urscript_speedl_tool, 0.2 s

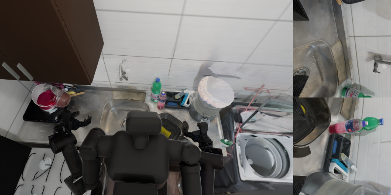R 327 1081 434, -18 58 79, 98 2 20, 103. L -421 1091 513, 38 53 76, 91 -6 -42, 103. Camera 1452, 2 85 52, 100 -2 0

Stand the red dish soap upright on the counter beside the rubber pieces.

speedl(in_tool([0.000, 0.000, 0.000, 0.00, 0.00, 0.00]), a=5) # right
rq_move(0) # right
speedl(in_tool([0.130, 0.058, 0.221, -0.13, 0.36, -0.15]), a=5) # left
rq_move(0) # left
